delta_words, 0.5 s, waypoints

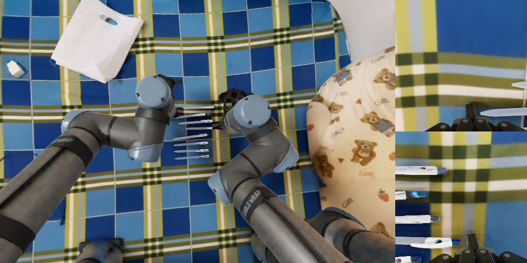R 145 717 94, 0 100 1, 100 0 9, 0. L -78 717 132, 0 100 0, 100 0 9, 0. Camera 734, 5 99 10, 100 -5 0

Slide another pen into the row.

R left 9 down 1 near 2 tipaway 0 close 1 L left 1 down 1 near 1 tipaway 0 open 1
